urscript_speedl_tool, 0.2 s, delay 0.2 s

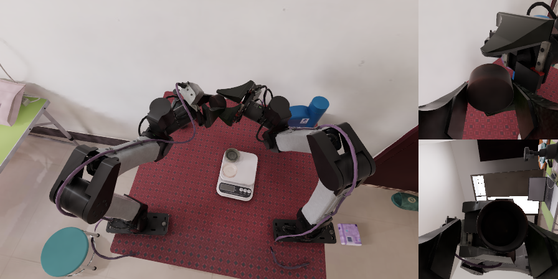R 31 603 485, -86 -13 50, -20 98 -9, 80. L 23 609 482, 83 -9 55, 55 2 -83, 56. Camera 864, 0 87 49, 100 0 0

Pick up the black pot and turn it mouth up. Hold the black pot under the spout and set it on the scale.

speedl(in_tool([0.003, 0.002, 0.001, 0.00, 0.02, -0.01]), a=5) # right
rq_move(138) # right
speedl(in_tool([0.000, 0.000, 0.000, 0.00, 0.00, 0.00]), a=5) # left
rq_move(137) # left
